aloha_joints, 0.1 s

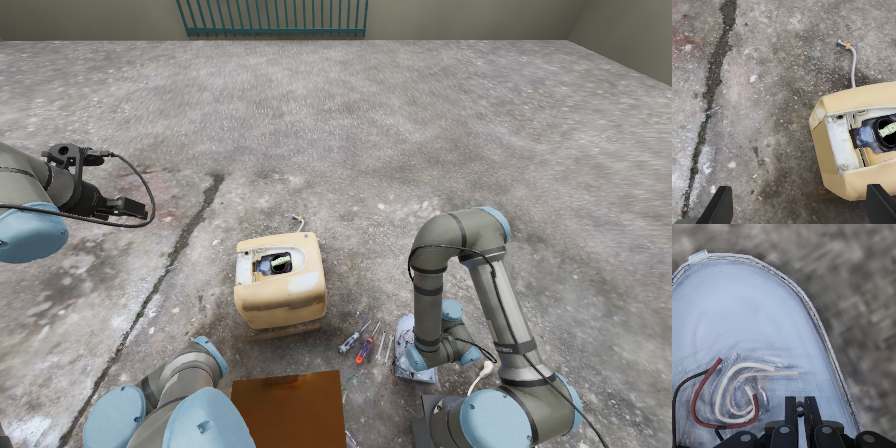R joints -75 -155 -145 29 92 38, 312 -434 39, 0 0 -100, -38 -92 0, 9. L joints -45 -54 -111 -86 71 40, 375 447 706, 46 -2 -89, 2 -100 4, 88. Camera -57 -34 1191, 66 -2 -75, 0 -100 3
[-0.790, -0.947, -1.936, -1.496, 1.246, 0.698, 1.00, -1.305, -2.704, -2.527, 0.508, 1.600, 0.655, 0.10]

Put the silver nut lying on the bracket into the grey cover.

[-0.790, -0.947, -1.936, -1.496, 1.246, 0.698, 1.00, -1.306, -2.746, -2.507, 0.531, 1.600, 0.655, 0.00]
